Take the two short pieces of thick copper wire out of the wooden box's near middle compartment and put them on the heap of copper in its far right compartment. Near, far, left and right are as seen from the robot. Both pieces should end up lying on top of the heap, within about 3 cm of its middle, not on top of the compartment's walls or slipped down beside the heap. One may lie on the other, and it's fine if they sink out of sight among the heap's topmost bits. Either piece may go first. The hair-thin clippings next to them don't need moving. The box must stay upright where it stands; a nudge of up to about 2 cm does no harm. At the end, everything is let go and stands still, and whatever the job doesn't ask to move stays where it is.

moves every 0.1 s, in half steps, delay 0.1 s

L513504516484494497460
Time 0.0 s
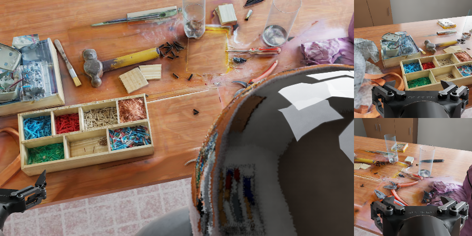C567 R586714353462557573588498547102e611676208 L421717316505560580600500494102e450667171

L525508535470490497460
L542496550470492497460e211356577
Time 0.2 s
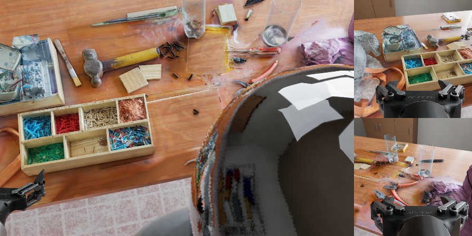C567 R586714353462557573588498547102e611676208 L422718318503565576600498499082e443666173

L547522534456492497460e198336642
L556532532450490496460e237380699
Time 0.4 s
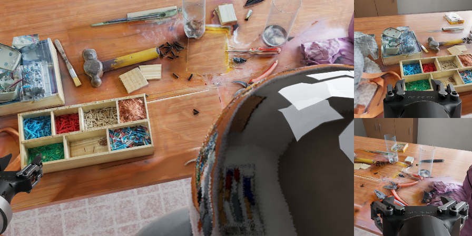C567 R586714353462557573588498547102e611676208 L424716323501570572600496502055e421656179

L556536530446488497468e274394750
L554538527443488499483e311366791
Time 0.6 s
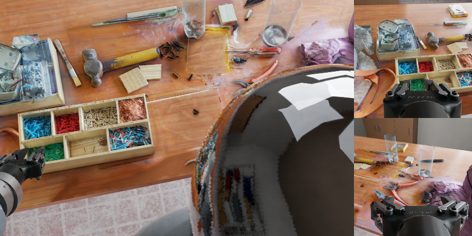C567 R586714353462557573588498547102e611676208 L428718326502577563600493506027e401647193

L542540525443486503494e358314825
L529540521442486505500e424284832
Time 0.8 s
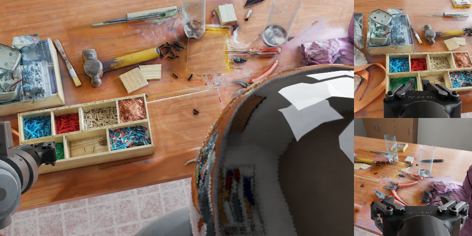C567 R586714353462557573588498547102e611676208 L435721330503586552599491510017e386636216

L522538524446484505500e492306801
L498522522470490509500e517390675
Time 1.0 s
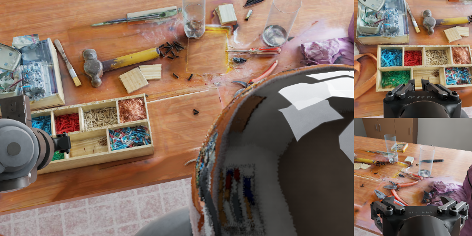C567 R586714353462557573588498547102e611676208 L440725330502594534598492516016e379619244

L497516528483494505500
L515526509476490498500
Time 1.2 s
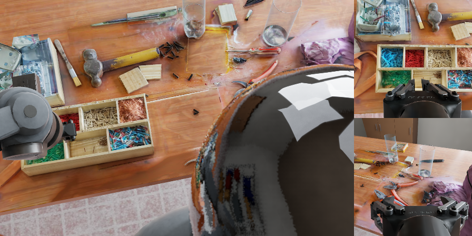C567 R586714353462557573588498547102e611676208 L440727333499597524598496520016e382608263

L512520524482492499500
L503514517490496500500
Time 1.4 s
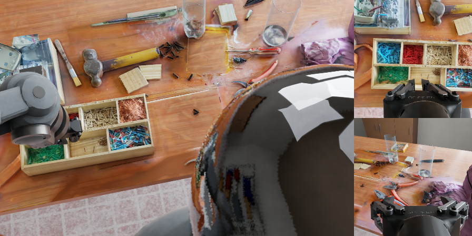C567 R586714353462557573588498547102e611676208 L442729334499599516597497523016e384605271

L502512511492496501500
L507514505490496500500
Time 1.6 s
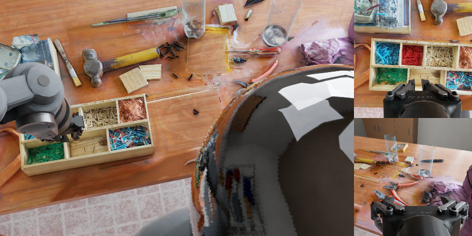C567 R586714353462557573588498547102e611676208 L443730335499599512597498525016e386604276

L503514507490496500500e508514528
L501512506490496498500e503518519
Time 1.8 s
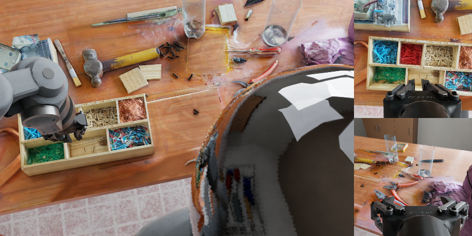C567 R586714353462557573588498547102e611676208 L444732335499600508597499526016e387604280

L503510507492496499500
L503510507494498501500
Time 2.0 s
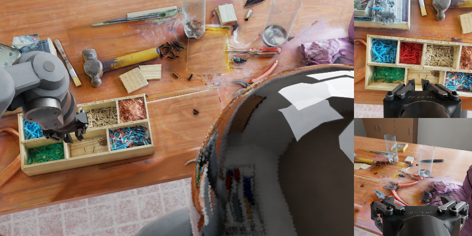C567 R586714353462557573588498547102e611676208 L444733335500600505596499527016e388606282

L505510505492498499500
L502510502494498499500e502518511
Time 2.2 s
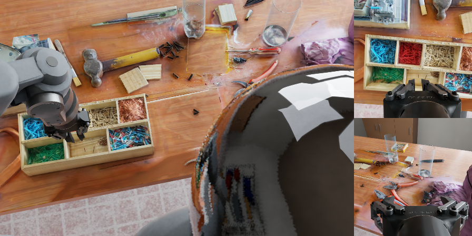C567 R586714353462557573588498547102e611676208 L445734335500600502596500528016e389606284

L499504506e498518502
hold
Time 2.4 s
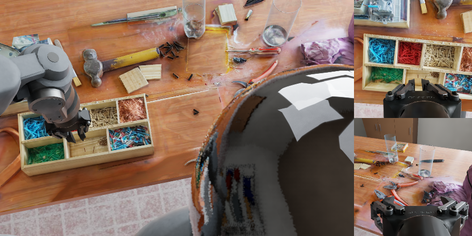C567 R586714353462557573588498547102e611676208 L445735336500600500596500528016e389607285

hold
hold
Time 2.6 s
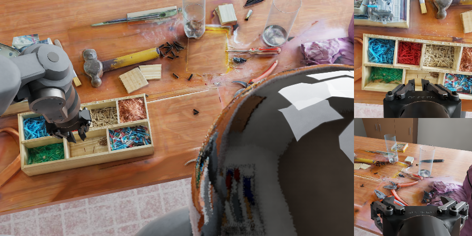C567 R586714353462557573588498547102e611676208 L445735336500600500596500528016e389608285

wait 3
L503520492
L507540483
